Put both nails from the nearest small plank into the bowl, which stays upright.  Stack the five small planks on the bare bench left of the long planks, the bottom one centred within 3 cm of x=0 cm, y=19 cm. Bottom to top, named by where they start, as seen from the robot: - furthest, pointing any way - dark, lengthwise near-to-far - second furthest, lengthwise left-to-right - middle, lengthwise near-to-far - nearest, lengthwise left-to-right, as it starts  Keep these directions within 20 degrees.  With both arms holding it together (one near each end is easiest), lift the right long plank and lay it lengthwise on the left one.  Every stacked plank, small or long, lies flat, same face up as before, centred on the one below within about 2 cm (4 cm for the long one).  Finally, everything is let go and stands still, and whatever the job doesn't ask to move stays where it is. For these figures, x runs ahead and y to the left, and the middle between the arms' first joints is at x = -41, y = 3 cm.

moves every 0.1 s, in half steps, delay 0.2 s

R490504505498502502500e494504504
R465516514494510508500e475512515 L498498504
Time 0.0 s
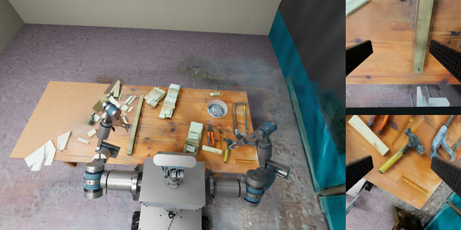C559 R615804373498597523586490551093e652780330 L408816401500600502600500496093e389785356

R431532526489520513500e452522529 L498498504
R400548534483526515500e428528540
R376558535481532515500e408532543
R359566530479534511500e392532542
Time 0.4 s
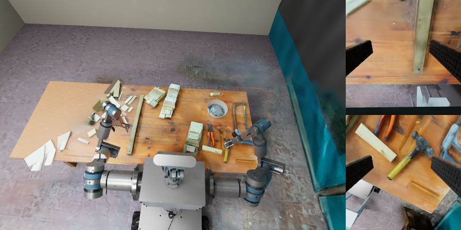C559 R605809376494598518591498541093e645783333 L408816401500600502600500496093e389785356

R349570522478534505500e382528541
R348568513480534499500e380520535
R358564504486532493500e381514527
R376558497489526489500e391508516
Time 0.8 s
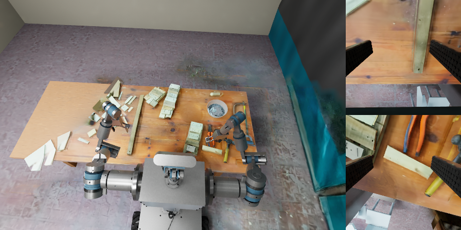C559 R576823382490599505599509515093e623789342 L408816401500600502600500496093e389785356

R397546494493522488500e406504511
R423534492497516490500e430500504
R456520494500508494500e458500500
R484506497e484500501
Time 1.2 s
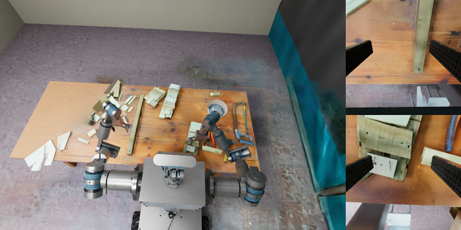C559 R552834382498600500600502495093e603790345 L408816401500600502600500496093e389785356

hold
hold
hold
hold
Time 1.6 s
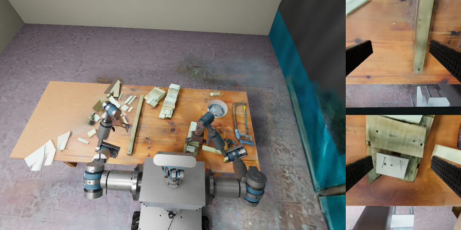C559 R547836381499600500600501493093e598790346 L408816401500600502600500496093e389785356

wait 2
R500502498500498500460
R498504494500496500460
R498506492500494500460
R498504492500494500460
R498502492500494500472
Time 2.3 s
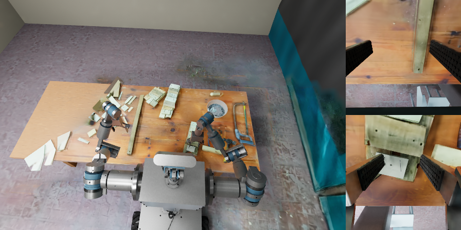C559 R547836381500600500600501494054e598790346 L408816401500600502600500496093e389785356

R496502492498494498486
R498502496
R498502498
hold
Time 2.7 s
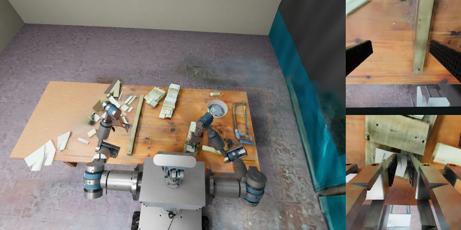C559 R547837380500600500600500497017e598791345 L408816401500600502600500496093e389785356

R500502500
R500502500
R500504500
R500504500
R500504500
R500504500
R500504500
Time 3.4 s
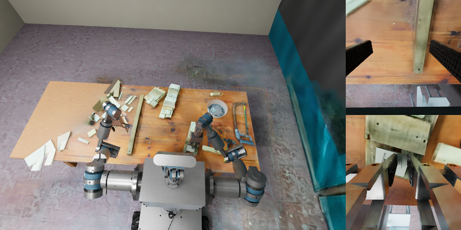C559 R547837380500600500600500498017e598791345 L408816401500600502600500496093e389785356

R500504500
R500504500
R500504500
R500504500
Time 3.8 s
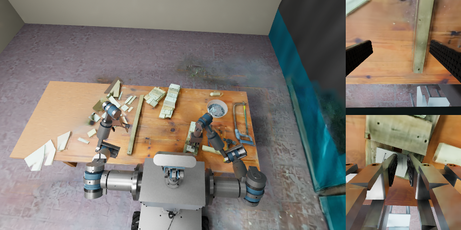C559 R546837379500600500600500498017e598791345 L408816401500600502600500496093e389785356

R500504500
R500504500
R500504500500500500483
R500502500500500502483
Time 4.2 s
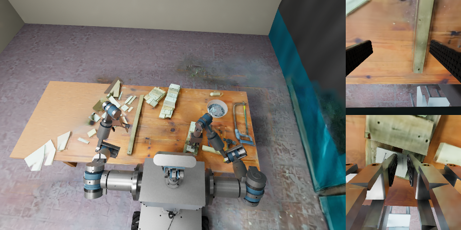C559 R546838379500600500600500498017e598791345 L408816401500600502600500496093e389785356

R502500500500500500491
hold
hold
hold
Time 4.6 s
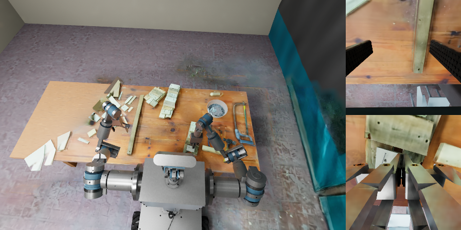C559 R546838379499600500600501498001e599791345 L408816401500600502600500496093e389785356

R500490500
R500478500
R514462499
R528452500
R540452502
R548454501
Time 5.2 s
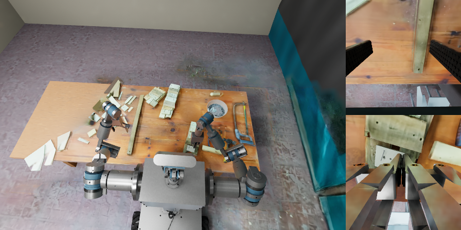C559 R549833379500600499600500499001e599790346 L408816401500600502600500496093e389785356

R530474500
R508492502
R500500500
R500504500
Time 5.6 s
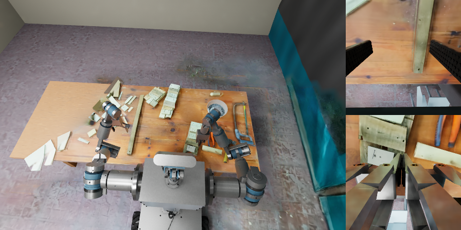C559 R556825379500600500600500498001e602787349 L408816401500600502600500496093e389785356

R500500500
R500500500
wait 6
R499500514502500502499e502498502
R497500550504502506499e504494506
R502500600511504511499e509488510
R514498647517506513499e515482513
R538498680523508513499e517478517
